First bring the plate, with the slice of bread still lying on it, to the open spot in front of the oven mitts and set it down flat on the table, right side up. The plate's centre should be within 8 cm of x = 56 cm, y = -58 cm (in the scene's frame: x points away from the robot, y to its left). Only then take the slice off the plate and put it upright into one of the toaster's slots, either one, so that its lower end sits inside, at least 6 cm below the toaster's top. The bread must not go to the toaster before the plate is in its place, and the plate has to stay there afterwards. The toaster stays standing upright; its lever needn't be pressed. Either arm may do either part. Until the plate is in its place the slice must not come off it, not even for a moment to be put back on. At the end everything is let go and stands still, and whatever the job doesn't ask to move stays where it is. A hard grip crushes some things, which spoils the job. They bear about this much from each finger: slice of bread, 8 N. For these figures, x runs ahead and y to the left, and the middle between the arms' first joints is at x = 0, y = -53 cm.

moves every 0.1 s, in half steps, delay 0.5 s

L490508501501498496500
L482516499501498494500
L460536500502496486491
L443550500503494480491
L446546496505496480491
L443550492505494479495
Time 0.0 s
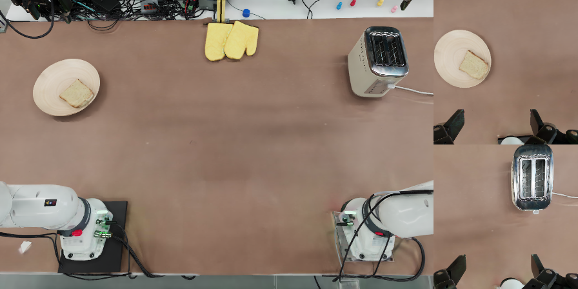C570 R635637395502600492600497493085e635591285 L381642395495600495599504488086e372590281

L445548488505494477495
L441552486508494475500
L453540487507496481500
L451540487507496481500
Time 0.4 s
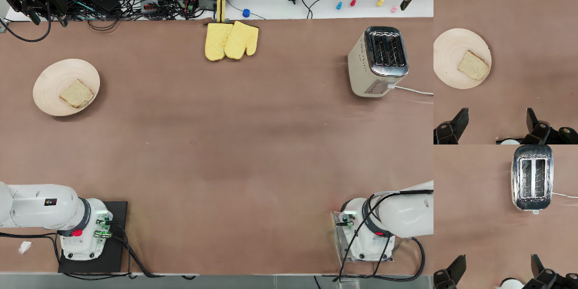C570 R635637395502600492600497493085e635591285 L373649397501600494600498491077e370590281

L451542489507496479500
L445548490508494475500
L455540492507494479500
L451542493507494479491
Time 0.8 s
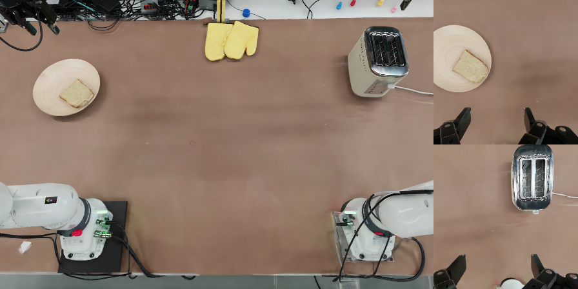C570 R635637395502600492600497493085e635591285 L363657397512599496599488496072e368590280

L452546499507494479491
L443554502507494477492
L453546505507496481500
L449548507505496480495
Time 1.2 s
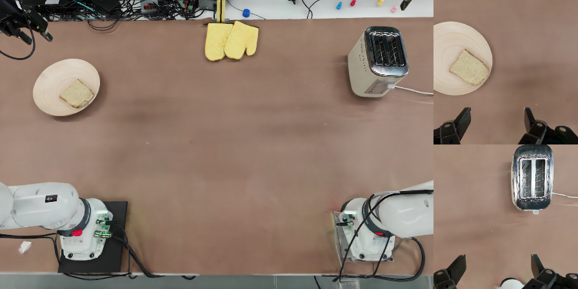C570 R635637395502600492600497493085e635591285 L356663396520598498598480498072e367590280

L448550511505494479495
L440556512507494477500
L450546511507496481500
L446548510507494481500
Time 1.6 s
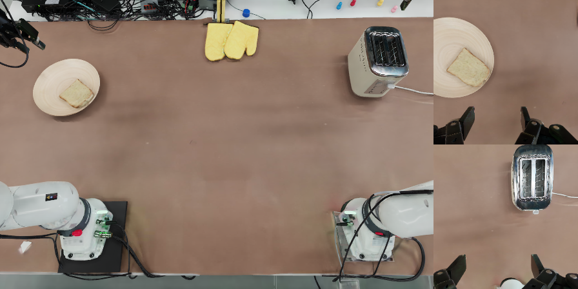C570 R635637395502600492600497493085e635591285 L346671395531595501595469502063e364590281

L444548510507494479500
L437552513507494477500
L446542512505494482500
L441544514505494480491
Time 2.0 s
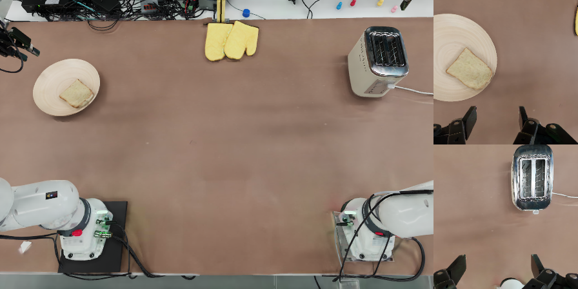C570 R635637395502600492600497493085e635591285 L337679395540592504591460505058e361592286

L441544516505496479491
L435548517505496477492
L443538514505496480500
L439540516505496480495
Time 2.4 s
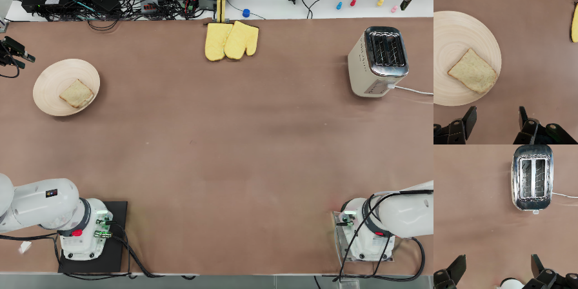C570 R635637395502600492600497493085e635591285 L330686394548588507587452507058e358593291

L439542516505496479495
L431546516506496475500
L441538514505496480500
L437544515505496480495
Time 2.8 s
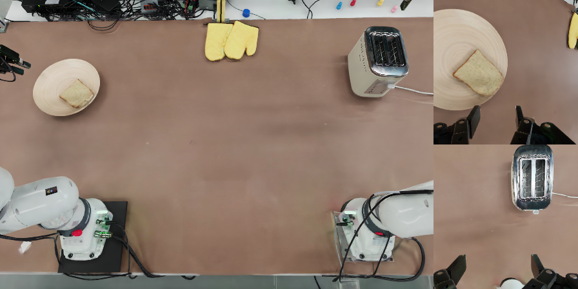C570 R635637395502600492600497493085e635591285 L322694394555583510582444510049e353596298

L435544517507496479495
L431548516507496477500
L439538516507496481500
L435542515507496479500
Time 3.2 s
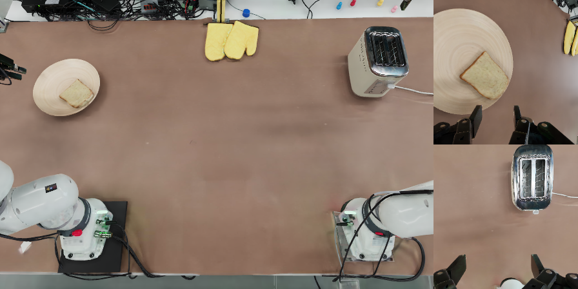C570 R635637395502600492600497493085e635591285 L312703394563576514575435513044e346603306

L435544517507496479500
L429548518507496477500
L441540518507498481500
L437544517507498479493
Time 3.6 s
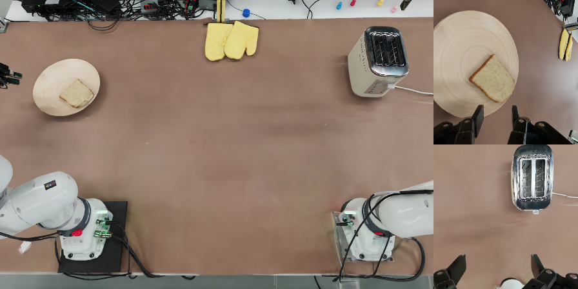C570 R635637395502600492600497493085e635591285 L304709394569570517569429514039e339609312

L435546519509496479493
L429550518509494477493
L441540516507496481500
L449550515507498481500
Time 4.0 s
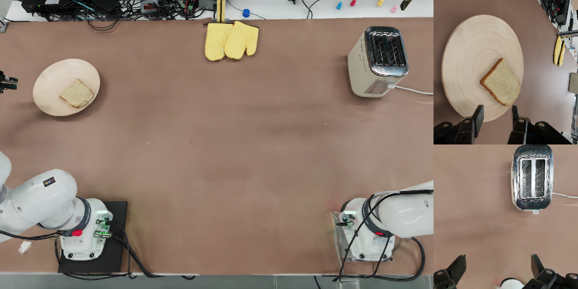C570 R635637395502600492600497493085e635591285 L294718394575562521560422516039e328621317

L457552518507498483500
L462552523506496485500
L473536520504498488500
L483530518503498490500
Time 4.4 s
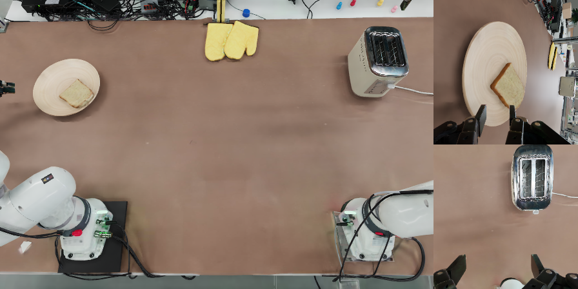C570 R635637395502600492600497493085e635591285 L285726395580555525552416517032e318633319

L492524517503498492500
L497520518503498494500
L498516516501498494500
L498514516
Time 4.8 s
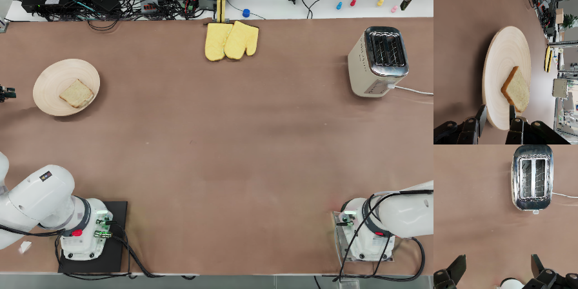C570 R635637395502600492600497493085e635591285 L281734395583549527547413516032e311644320

L494508515
L496508516
L496508516
L498510514
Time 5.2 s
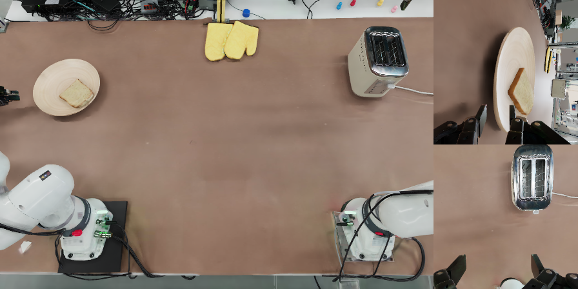C570 R635637395502600492600497493085e635591285 L280740396584547527545412515032e309651320

L498508516
L496504516
L494500515
L492498515
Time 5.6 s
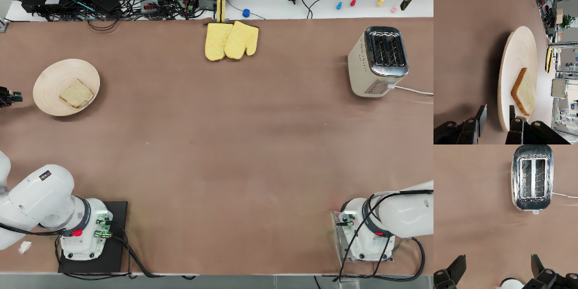C570 R635637395502600492600497493085e635591285 L281743396584547527544412516032e309654320

L492496515
L492498511
L495498509
L495498509
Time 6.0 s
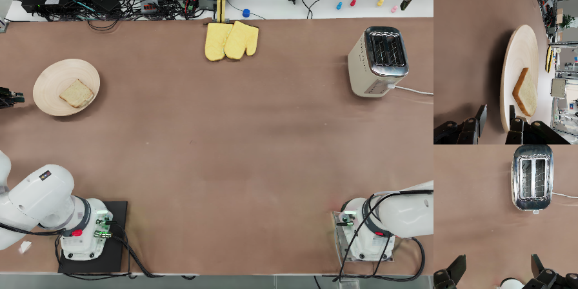C570 R635637395502600492600497493085e635591285 L281744396585546527543411516032e308655320

L495498509
L495498509
L495498509
L495498509
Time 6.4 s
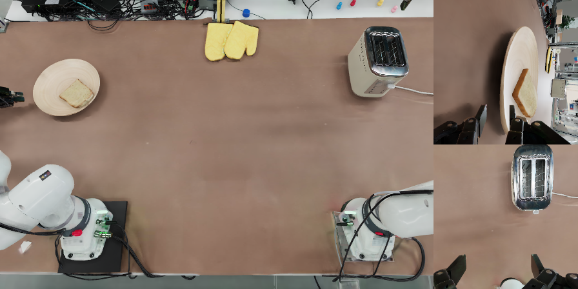C570 R635637395502600492600497493085e635591285 L281744397584546528543411515032e308655320

L495498507
L497500504
L498500502
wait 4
L510502503
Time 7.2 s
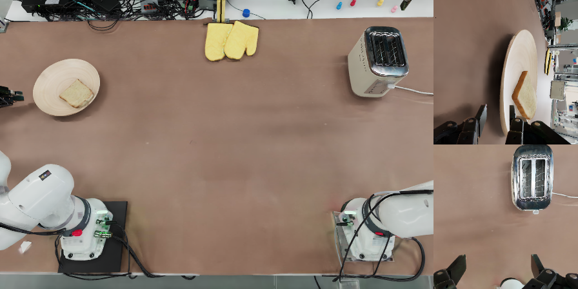C570 R635637395502600492600497493085e635591285 L280744398584545529543411515032e308656320

L517506507
L535514513
L548524517
L560528519
L564528515
L561524511
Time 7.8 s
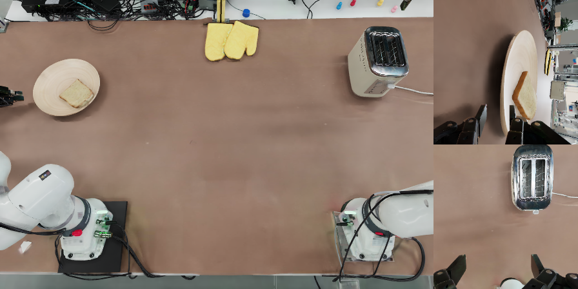C570 R635637395502600492600497493085e635591285 L281744398584545529543411515032e308656320

L558518506
L547508499
L537502495
L528494490
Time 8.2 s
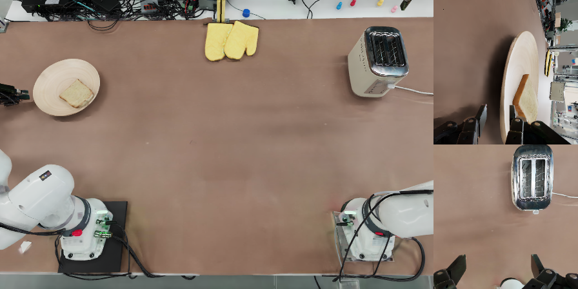C570 R635637395502600492600497493085e635591285 L286748402585545529542411516032e309656322

L520492489
L516490488504502503469
L514490488504502503469
L514490488504502503471
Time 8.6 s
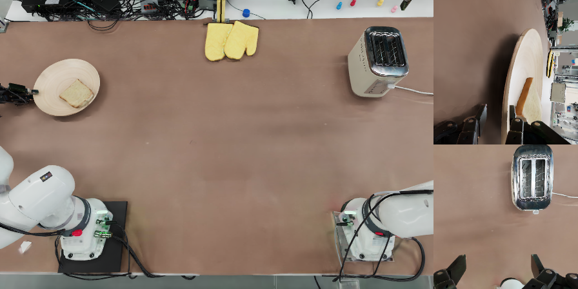C570 R635637395502600492600497493085e635591285 L292752405585545528541411517032e311656324

L514492488504502503488
L512496486503502505491
L512498486501502504491
L512498486501502504491
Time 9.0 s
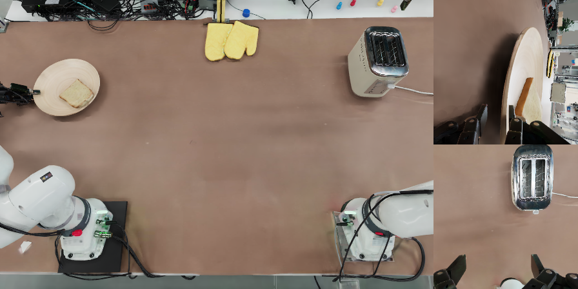C570 R635637395502600492600497493085e635591285 L293752405585544529541410517013e312655325

L512498486
L512498486
L512498486
L512500486
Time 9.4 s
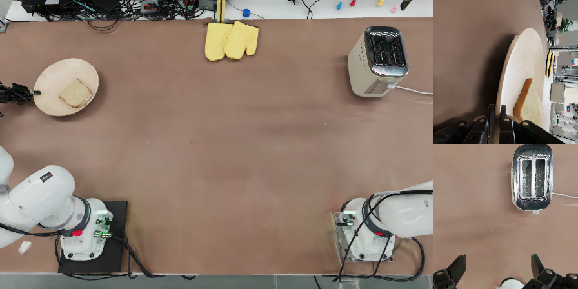C570 R635637395502600492600497493085e635591285 L293751405585544529541410516009e312654325

L510496485
L510492485
L510480485
L510468487
L508456487
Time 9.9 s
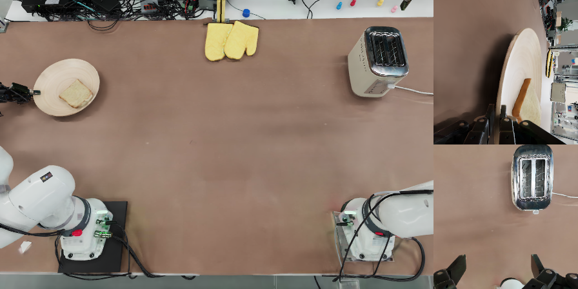C570 R635637395502600492600497493085e635591285 L293751405585545529542411515009e313653325

L508448489
L508450489
L512456488497502493491
L512470486497504493492
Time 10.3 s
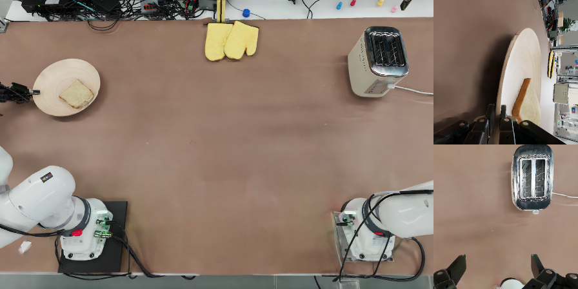C570 R635637395502600492600497493085e635591285 L294749405583547530544412515009e314649325

L514480486495504493492
L514486486495504493492
L512488488495504493492
L512488488495504493492
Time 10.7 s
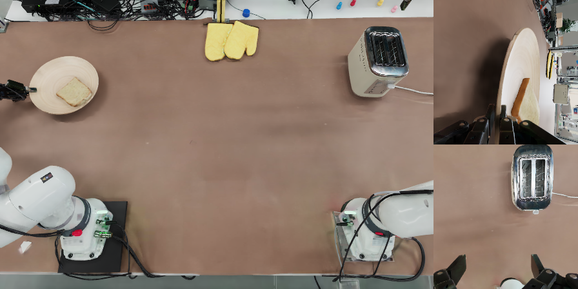C570 R635637395502600492600497493085e635591285 L293744405582547531545412514009e315646324

L510488489497504493492
L510486489497504493491
L510486489497504493492
L510486489497504493492
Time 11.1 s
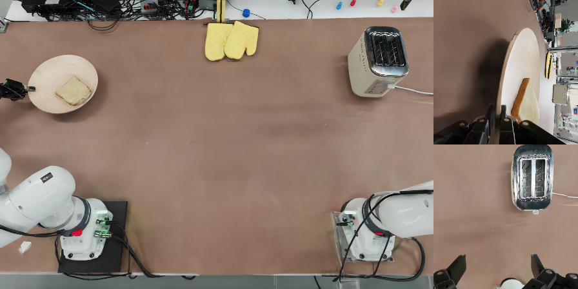C570 R635637395502600492600497493085e635591285 L293743405583547531545412514009e315644324

L510486489497504493492
L510486489497504493492
L508488489497504493492
L505490491497502495492
L501492494
L498494498
L500496498
L500496498
L500496498
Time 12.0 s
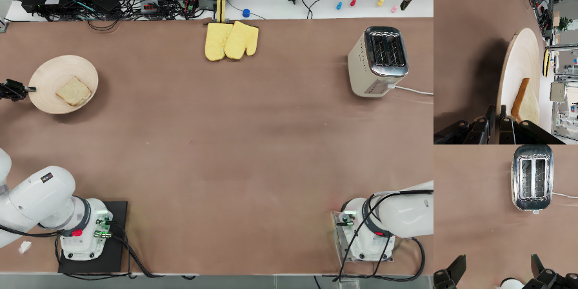C570 R635637395502600492600497493085e635591285 L295742404584546529544411514009e315644324

L500496498
L500496498
L500496498
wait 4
L506500499
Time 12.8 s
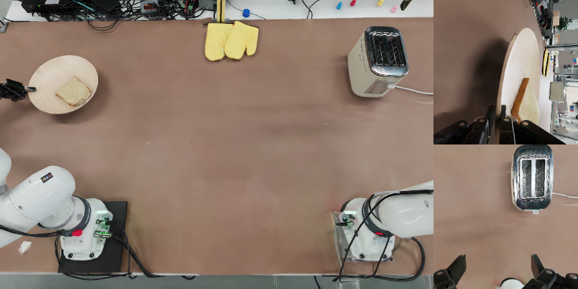C570 R635637395502600492600497493085e635591285 L295741403584546529543411515009e315644324

L516500498
L541500498
L563500497
L585502498502498502491
L599502500
L595502499503496505491
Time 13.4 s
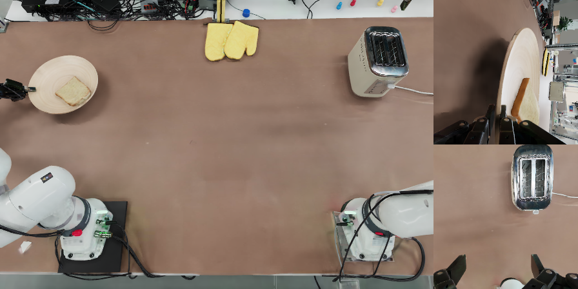C570 R635637395502600492600497493085e635591285 L295741403584545529543411515009e316643324

L597500500504494503491
L595500499506492503491
L597500500506490503491
L576500503508490503491
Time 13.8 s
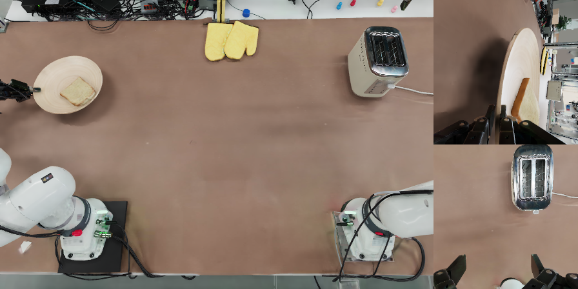C570 R635637395502600492600497493085e635591285 L304741403585545527542411516009e319638324

L578498503508490503491
L580498503508490503491
L588500505508490503491
L572500504506492503491
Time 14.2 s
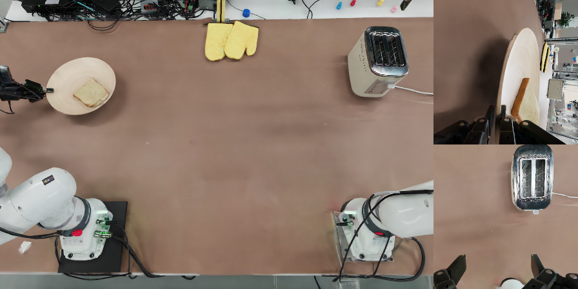C570 R635637395502600492600497493085e635591285 L317742402585545527542411517009e325631324

L574500505506492503491
L576500505506492503491
L584500506508490503491
L570500504508490503491
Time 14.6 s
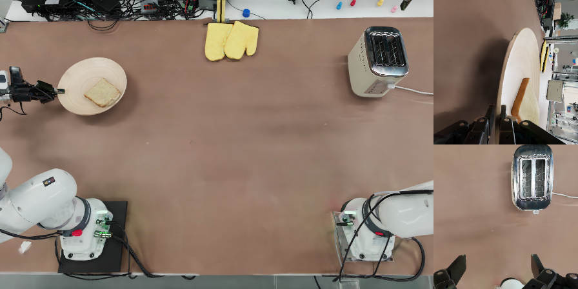C570 R635637395502600492600497493085e635591285 L329742401585545528542411518009e330625323

L574500503505492505491
L576498503505492505491
L584498504505490505491
L568498506505490505491
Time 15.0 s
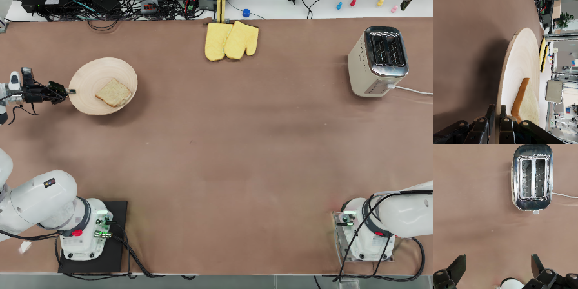C570 R635637395502600492600497493085e635591285 L343742400585545529541411518009e336619322

L570500502505492505491
L572500502505492505491
L580500503505490505491
L564500505505492505491
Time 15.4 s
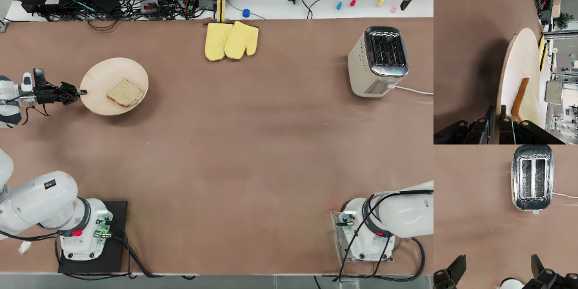C570 R635637395502600492600497493085e635591285 L354742400584544530540411519009e340616322

L568500502505492505491
L572498502505492505491
L580498503505490505491
L566500503505492505491
